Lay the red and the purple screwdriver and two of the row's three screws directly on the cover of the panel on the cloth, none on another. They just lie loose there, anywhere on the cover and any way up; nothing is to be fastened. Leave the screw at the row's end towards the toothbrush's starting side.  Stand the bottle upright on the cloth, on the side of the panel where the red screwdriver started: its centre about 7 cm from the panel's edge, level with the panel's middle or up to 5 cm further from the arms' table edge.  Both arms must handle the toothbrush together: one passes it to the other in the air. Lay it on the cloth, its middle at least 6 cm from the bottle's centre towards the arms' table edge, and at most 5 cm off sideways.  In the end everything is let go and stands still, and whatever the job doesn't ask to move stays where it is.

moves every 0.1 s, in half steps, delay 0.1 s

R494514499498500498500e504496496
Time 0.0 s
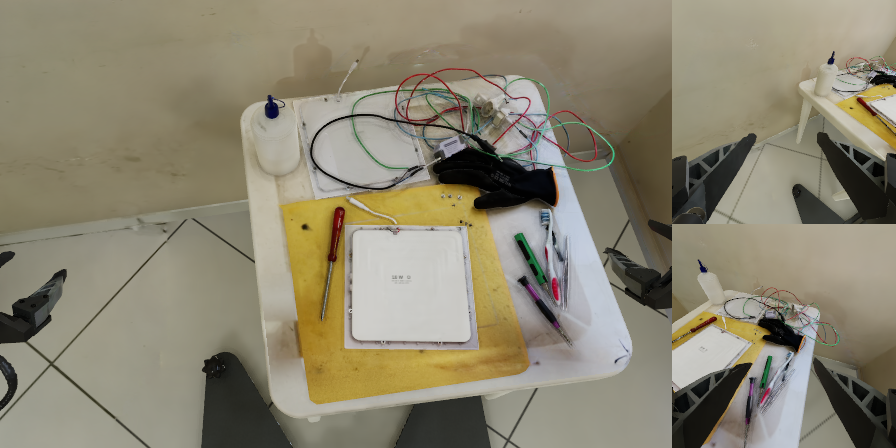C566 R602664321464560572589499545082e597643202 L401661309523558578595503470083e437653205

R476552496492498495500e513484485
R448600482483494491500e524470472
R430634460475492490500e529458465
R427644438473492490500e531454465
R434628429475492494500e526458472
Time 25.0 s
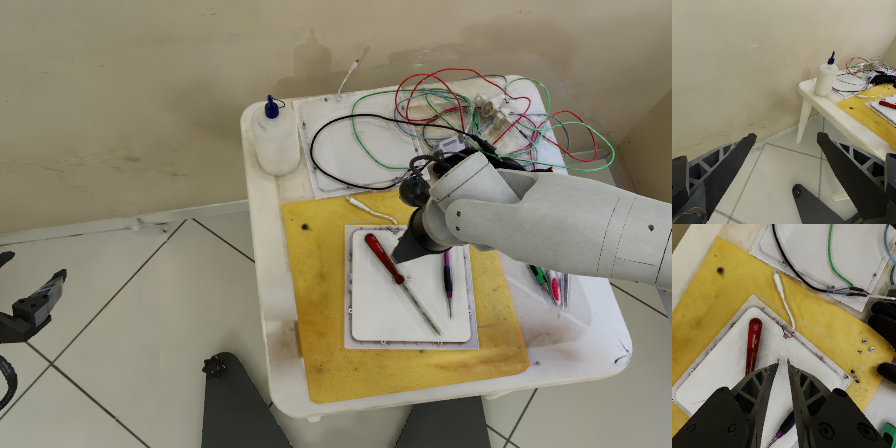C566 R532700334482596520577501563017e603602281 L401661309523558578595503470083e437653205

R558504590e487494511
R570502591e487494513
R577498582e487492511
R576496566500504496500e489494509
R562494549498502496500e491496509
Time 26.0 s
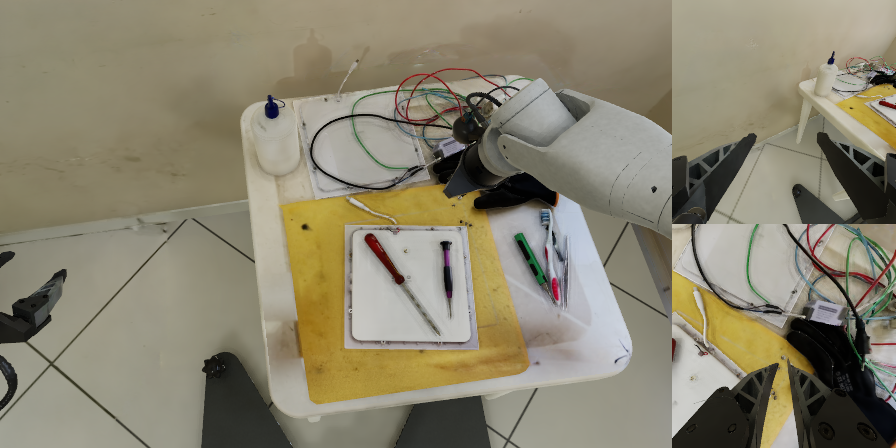C566 R553699359483596520578501563017e599600284 L401661309523558578595503470083e437653205

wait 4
R500522500
R502544500
R503550494
R503540494
R500528496
R500524494e487500509
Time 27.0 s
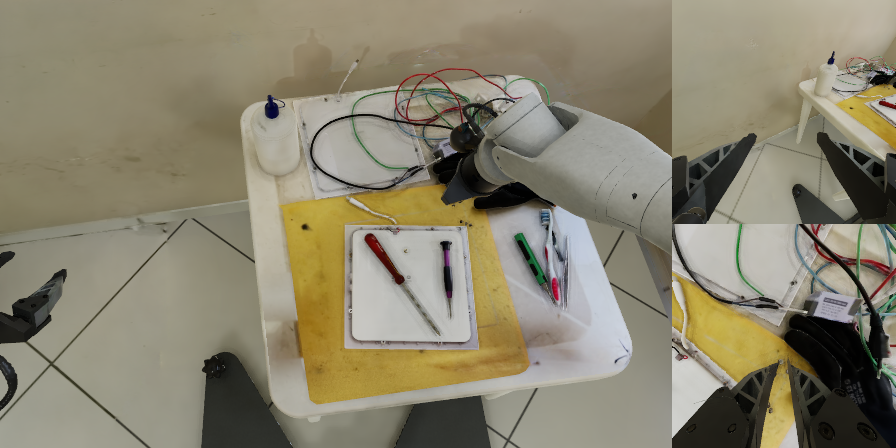C566 R553707360483596521578500563017e596603285 L401661309523558578595503470083e437653205

R502518496e489494509
R504510502
R502504502500502498482
R498502498500502500482
R498502498500500500494
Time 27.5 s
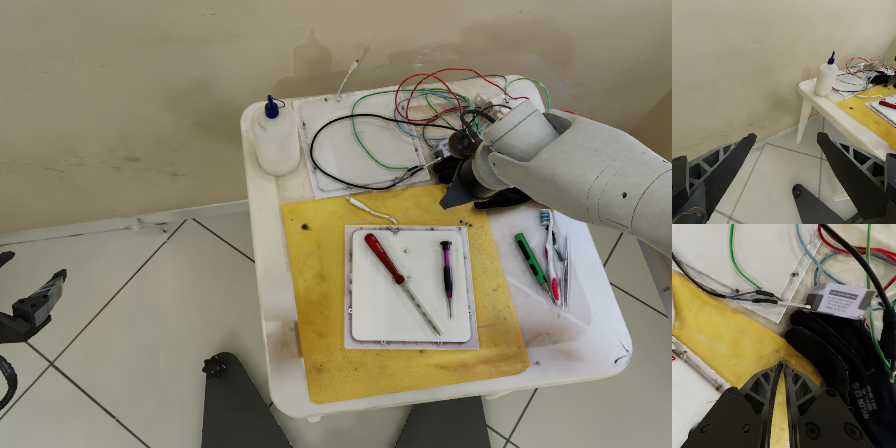C566 R553710359484597520578500563006e594603286 L401661309523558578595503470083e437653205

R498502498500500500494
R498502498500500500494
R498490498
R498478496
R500448502
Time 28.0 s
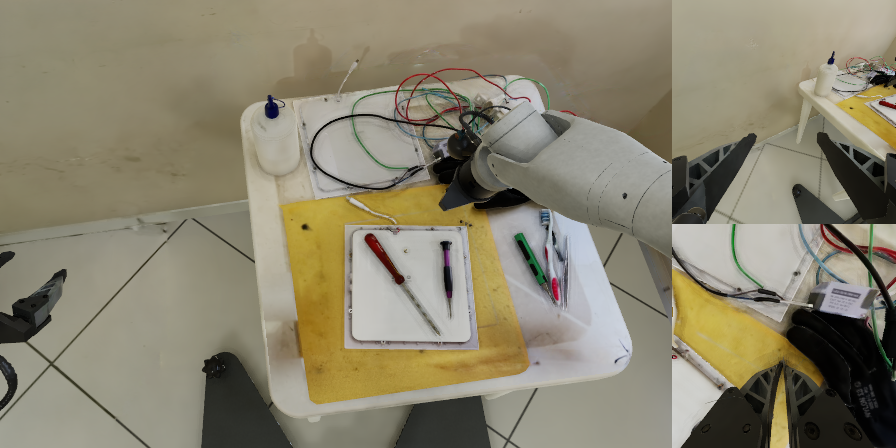C566 R553710359484597520578500563006e595602286 L401661309523558578595503470083e437653205

R498424504
R497444506
R497478506e502482502
Re496490504
hold
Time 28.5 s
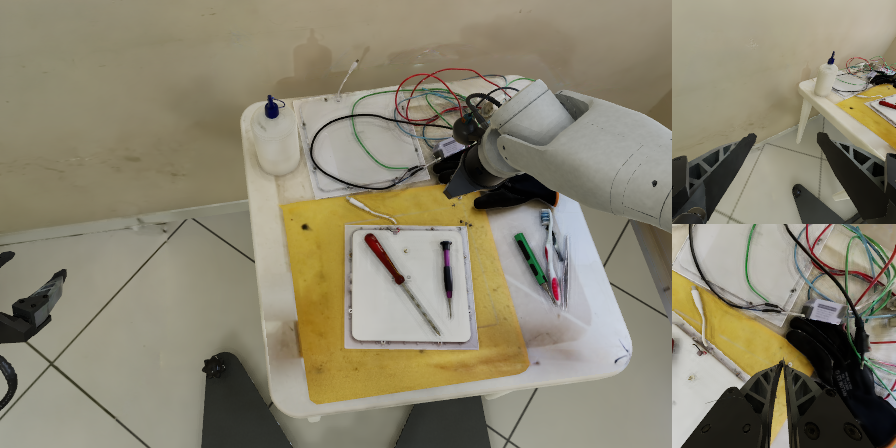C566 R553700359484597520578500563006e598597285 L401661309523558578595503470083e437653205

hold
hold
R490500477500508500494
R478500452500516500494
R464504431498516502494
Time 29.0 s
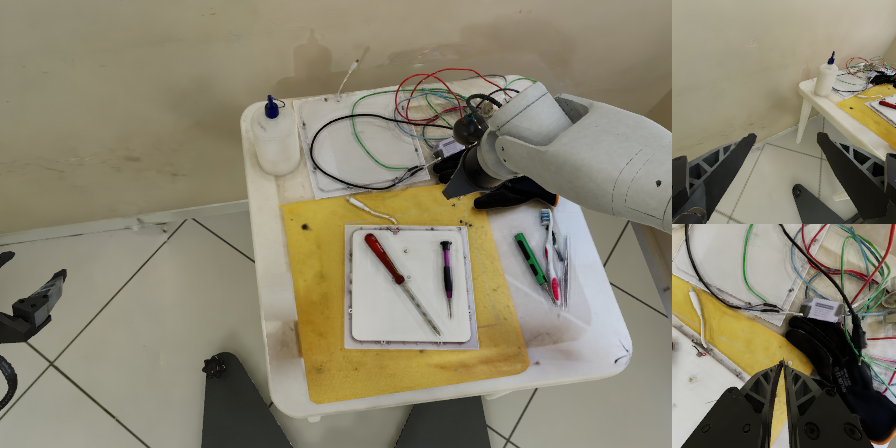C566 R553699357486597522581498559006e600597284 L401661309523558578595503470083e437653205

R462506429498516502494
R464504431498518502494e517496489
R464504431498518502494e511492491
R470502432498516500494
R468504430498516500494
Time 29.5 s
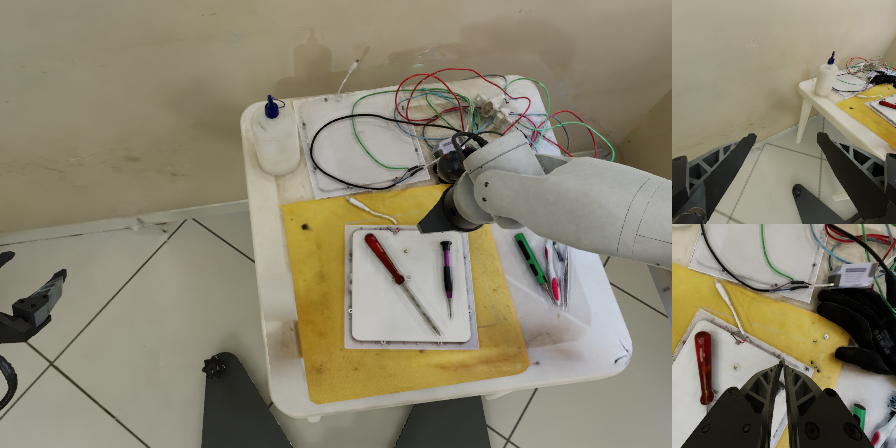C566 R544700341489596524590500544006e605598280 L401661309523558578595503470083e437653205

R468512432498516500494
R469516438498516500494
R480530457498510500494
R488540475
R499530490
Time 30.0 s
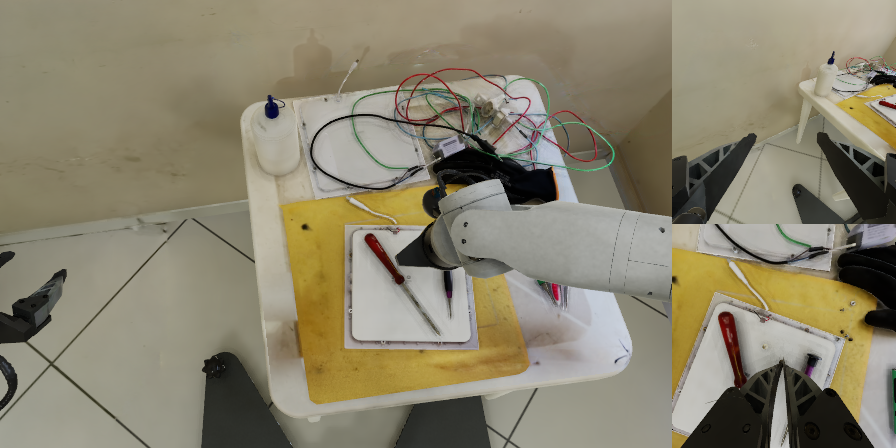C566 R538704328492597525595500533006e605601279 L401661309523558578595503470083e437653205

R501518494
R500510498
R500508496500500500514
R502506496500500500510
R502504496500500500507
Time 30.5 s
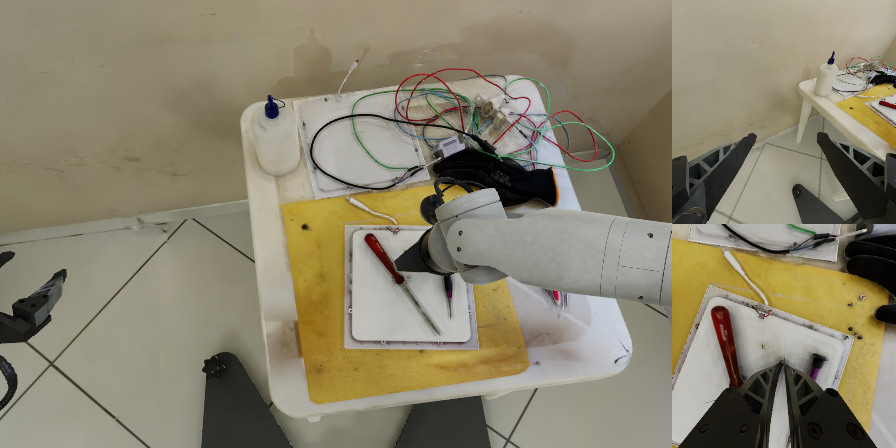C566 R538707328492597525595500532012e604603279 L401661309523558578595503470083e437653205

R502504496
R502504496
R502504496
R500490496
R500478498
R500460502
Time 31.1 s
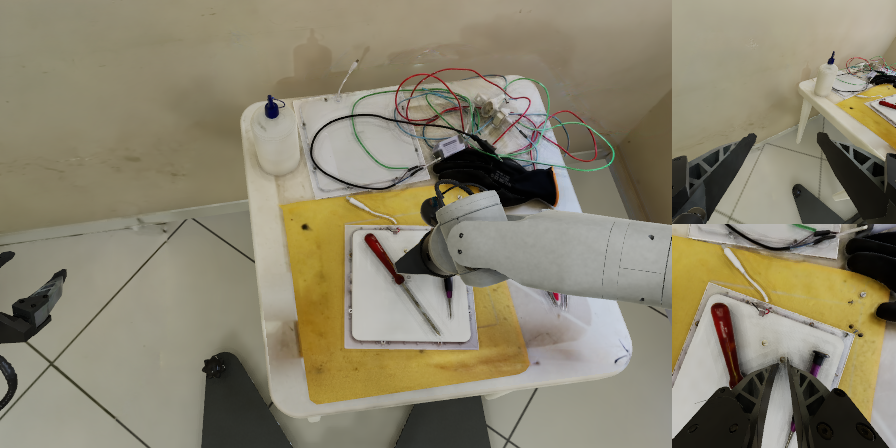C566 R538706327492597524595500532016e604602279 L401661309523558578595503470083e437653205

R498450504
R497464506
R497484506
R500496502
hold
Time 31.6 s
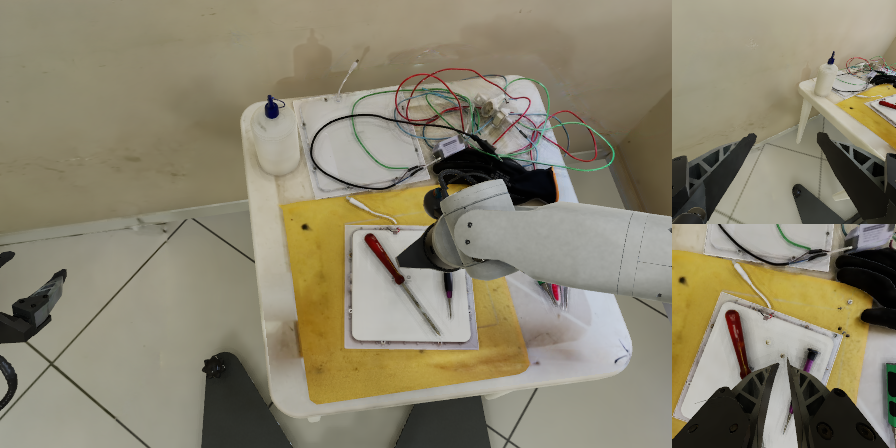C566 R538700327492597524595500532016e606599278 L401661309523558578595503470083e437653205

R500496502
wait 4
R518500504502502500500e508494495
R570500516504508496500e526478478
R634500523507516493500e550462454
R680496517509524493500e566452430
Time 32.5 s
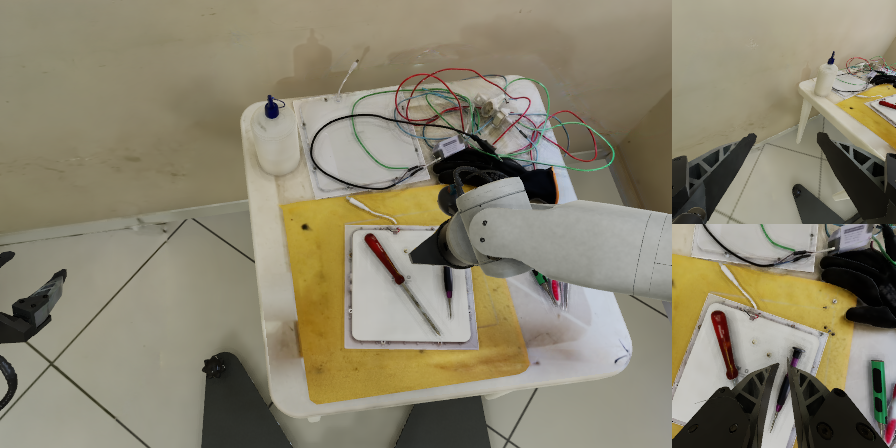C566 R547699329494596527596498529016e610597274 L401661309523558578595503470083e437653205

R694496498508528495500e571454410
R677498479506528501500e562466401
R644502464506526505500e550478402
R601506460505520508500e535490417
R554508469503512508500e520498446
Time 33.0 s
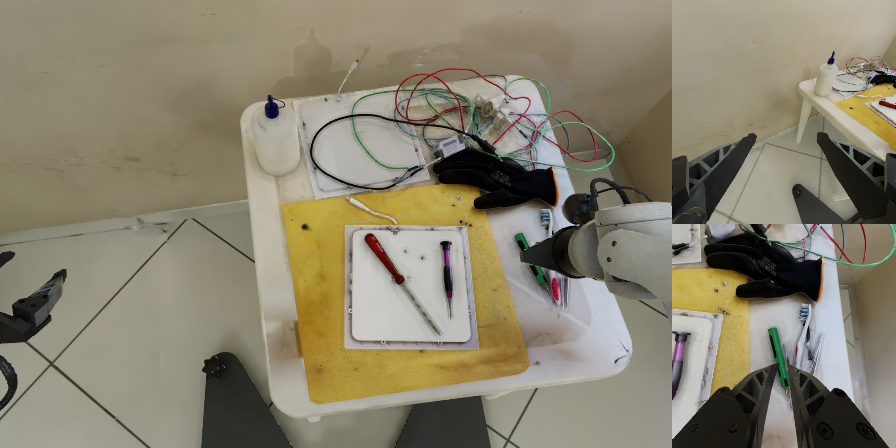C566 R589699326500594533600498507016e625588254 L401661309523558578595503470083e437653205

R519504488e506500479
R504500498
hold
hold
hold
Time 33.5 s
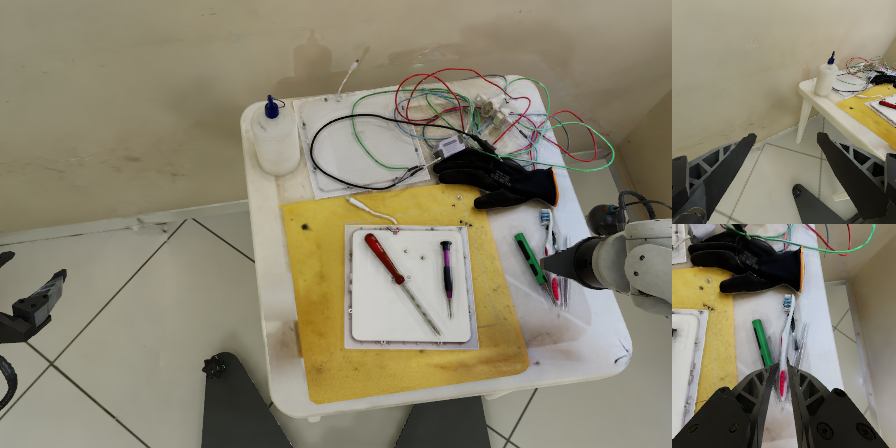C566 R593699324499594534600500503016e627588248 L401661309523558578595503470083e437653205

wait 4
R500522500
R502544502
R504548496
R505538494
R502528496
R502524496
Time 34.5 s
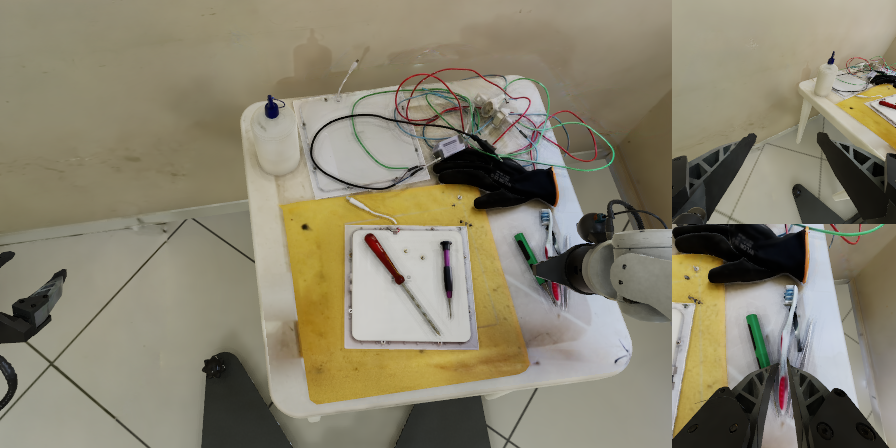C566 R593707324498594535600500503016e625589254 L401661309523558578595503470083e437653205

R502518496
R502514496
R502508498498500498484
R502504498498500500484
R502502498500500500491
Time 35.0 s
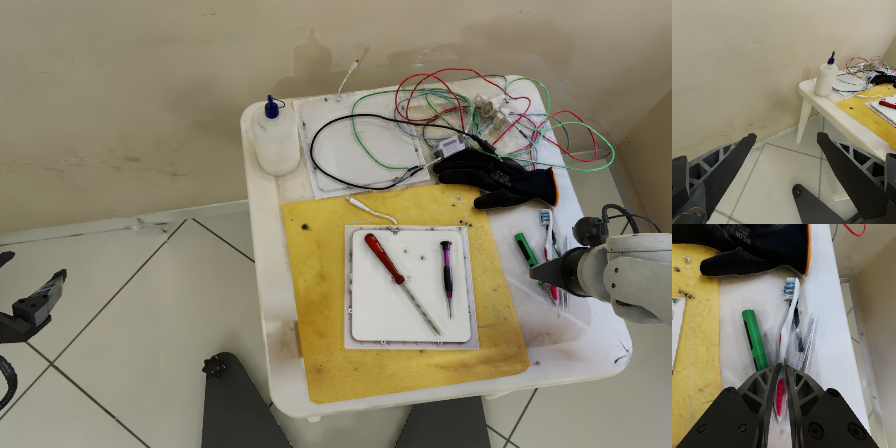C566 R593710324499594535600500503009e624589256 L401661309523558578595503470083e437653205

R502502498500500500491
R502502498500500500491
R502492498
R500480498
R500438502
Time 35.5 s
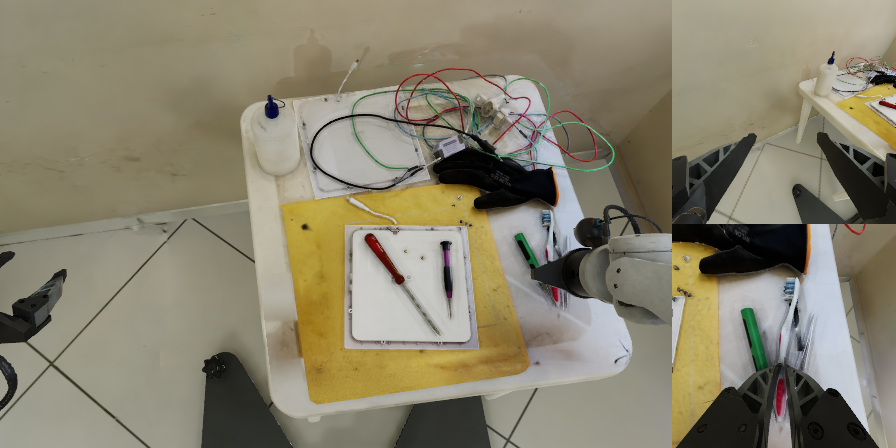C566 R594709323499594534600500503009e624589254 L401661309523558578595503470083e437653205

R499402506
R495426514
R491468515
R496494504
R498496504
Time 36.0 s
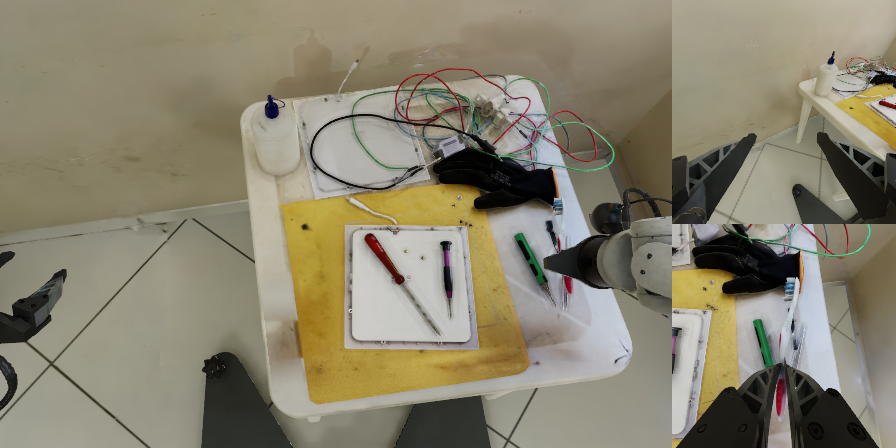C566 R594697323499594534600500503009e627588246 L401661309523558578595503470083e437653205

R498496504
R498496504
R500498502
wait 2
R491496507502496500491e499498508
R470492525506486500491e494494523
R442486545510470499491e487490541
R411480560516456501491e479486558
R379476562518442502491e470482571
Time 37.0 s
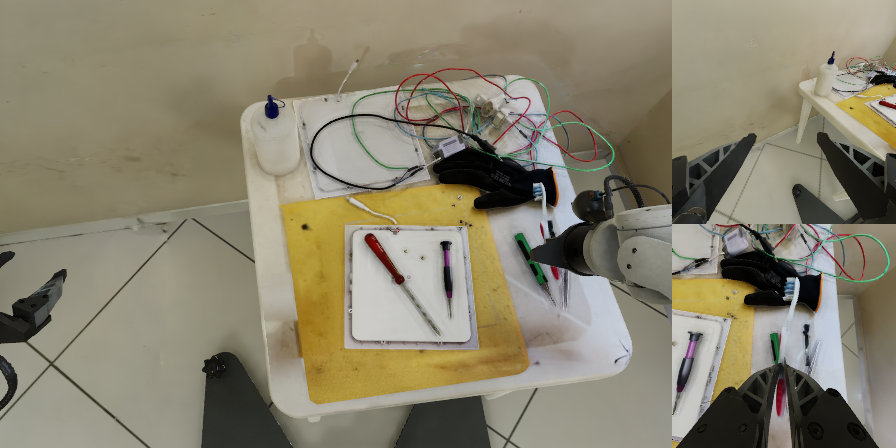C566 R584694330493592539598500519009e625586252 L401661309523558578595503470083e437653205

R348474551518430502491e459480582
R324474533518420502491e447478587
R309480502514410501491e435478590
R311488468510404497491e425478589
R320498437506400496491e417480583
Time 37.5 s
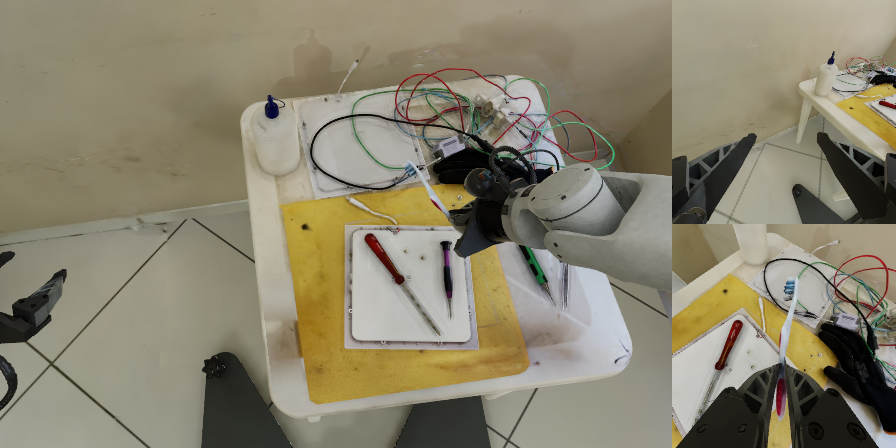C566 R541687337462585536562494578009e612581272 L401661309523558578595503470083e437653205

R342508409501400492491e410482576
R374516390499402488491e407484566
R408522383497406484491e406486556
R443526390496416480491e411488545
R470526406496426480491e421490535
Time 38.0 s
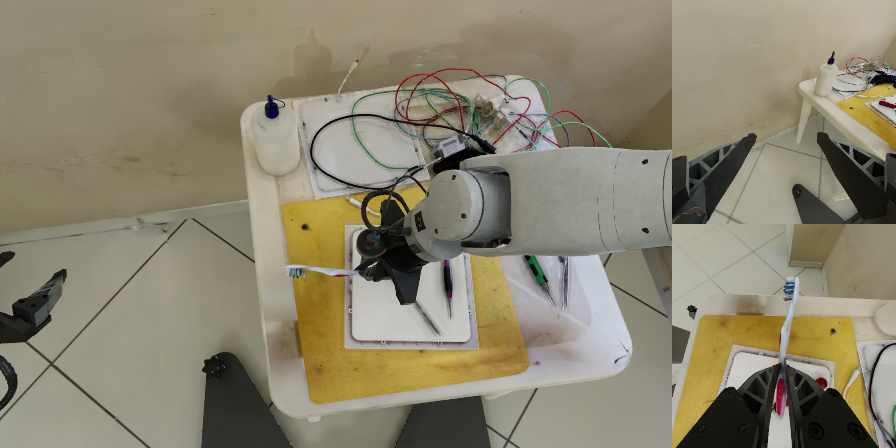C566 R508690312456590496478493597009e591576289 L401661309523558578595503470083e437653205

R488522427497440482491e432494524
R500518450499456484491e449496516
R504512472499474490491e471498508
R503506490500490496491e488500503
R502504498
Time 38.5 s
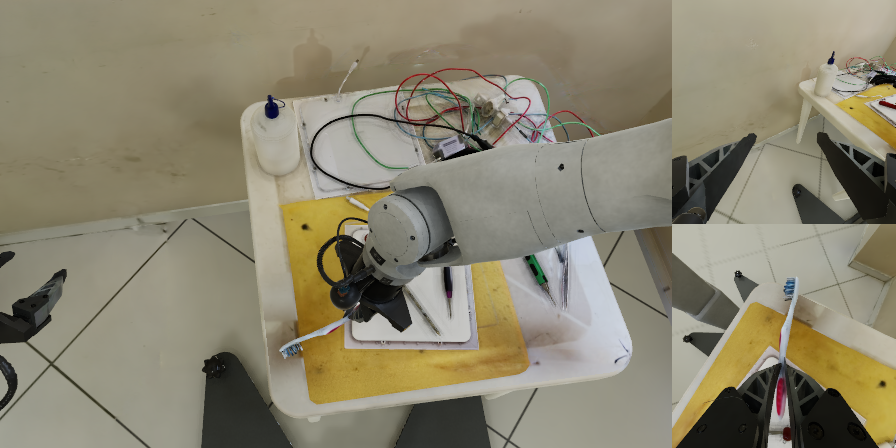C566 R505693298472594480440500580009e577575294 L401661309523558578595503470083e437653205

R502502498
R502502498
R502502498
R502502500
R502502500
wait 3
L510504503500504502500e498500498
L539514511498514504500e495496492
L578530520495526508500e489492487
L618546522493538513500e484490481
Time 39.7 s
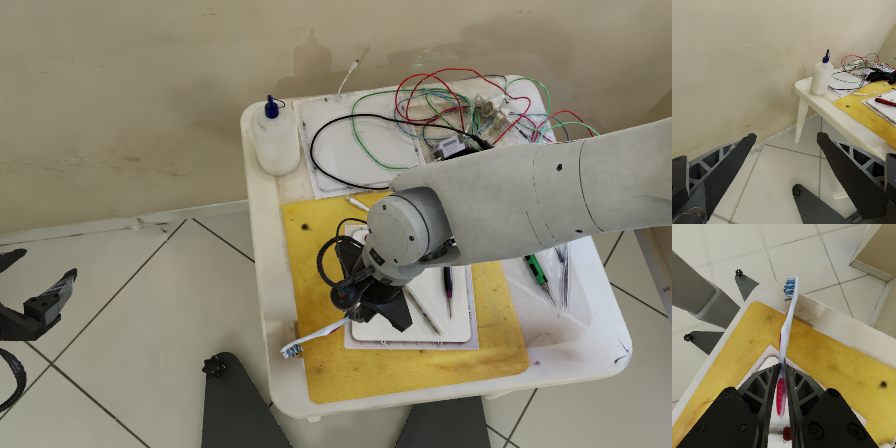C566 R506694298473594480440500580009e577575295 L406663310526559576593505464083e436652204

L654558513493548511500e482486475
L682568495491556509500e480484472
L698574471492558505500e477480470
L706572447494558499500e479480468
L700568421492556495500e481480469
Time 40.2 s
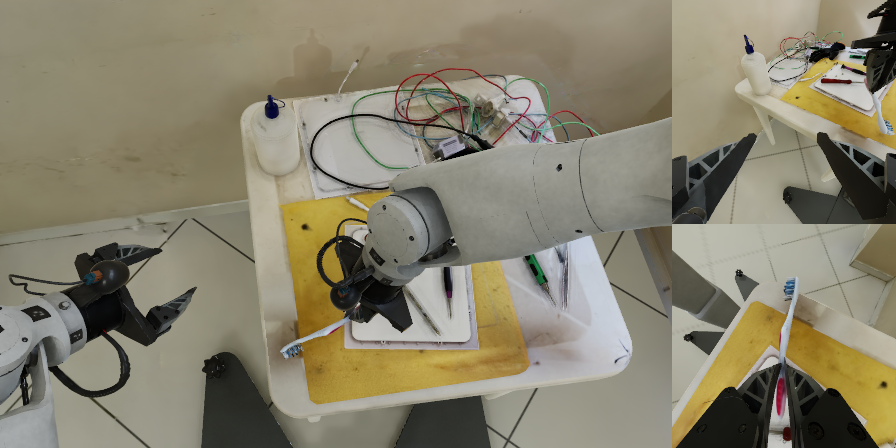C566 R506694298473594479440500580009e577575295 L448678310552565556568509427083e432649198

L683556409491550491500e482480473
L655540407493540489500e484482475
L616526418495530490500e488484479
L570514446496518494500e493490489
L528506476498508496500e498496496
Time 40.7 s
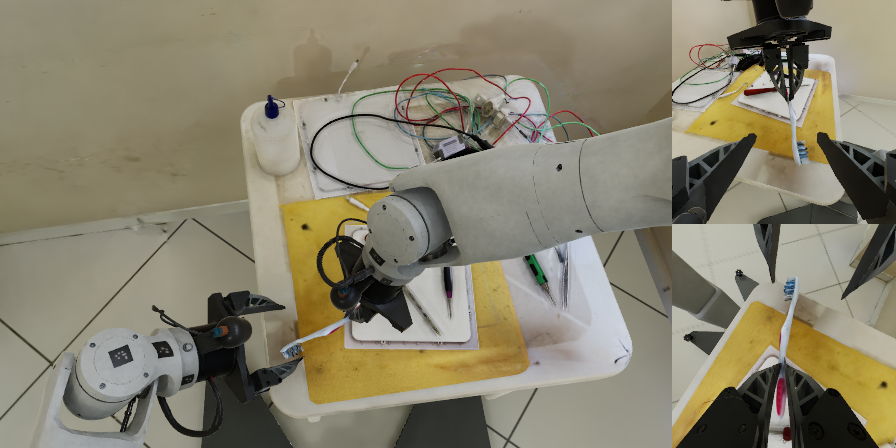C566 R506694298473594479440500580009e577575295 L486688291572562531539501408083e428645192

L507502493
hold
hold
hold
L506510501498500500460
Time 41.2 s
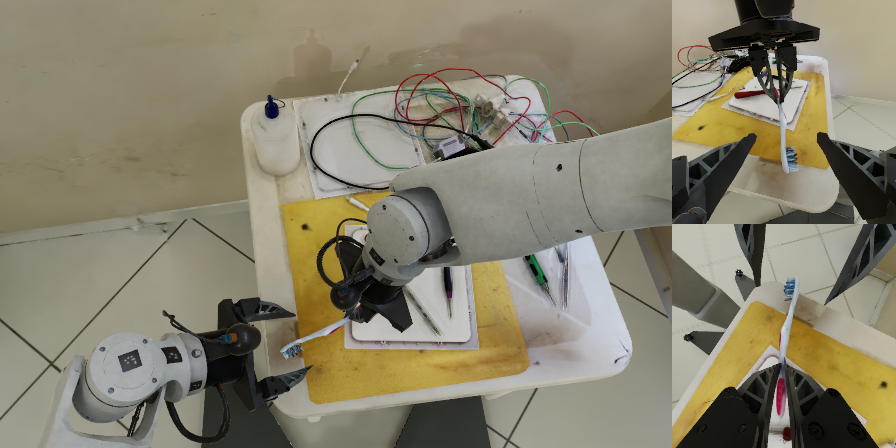C566 R506694298473594479440500580009e577575295 L488688289573561530537500407083e428645192

L515518507500502500460
L519520512500502500460
L517518511500500500479
L515516511500500500491
L517518511
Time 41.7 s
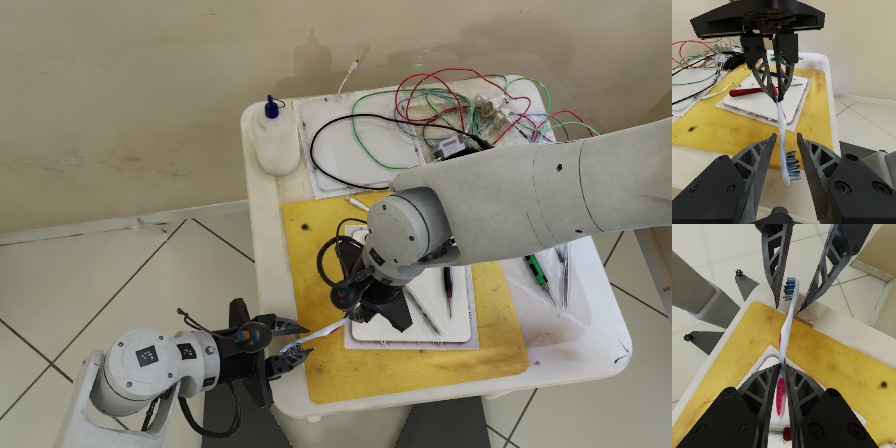C566 R506694298473594479440500580009e577575295 L491693290573562528536500407031e429646194

L511510509502500500469
L504502504502500500470
L500500502500500500483
L500500502500500500494
L500500500500500500494
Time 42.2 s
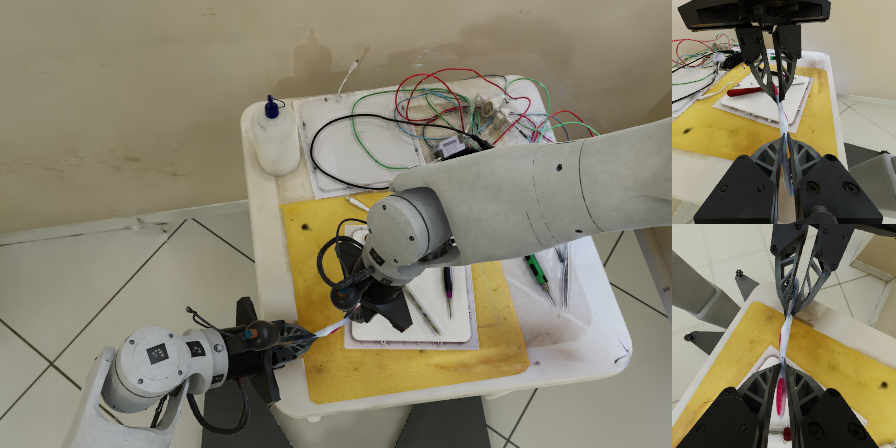C566 R506694298473594479440500580009e577575295 L493695291574561528536500407007e430647195

L500500500500500500494
R500500500500500500531
R500500500500500500531
R500500500500500500524
R500500500500500500505
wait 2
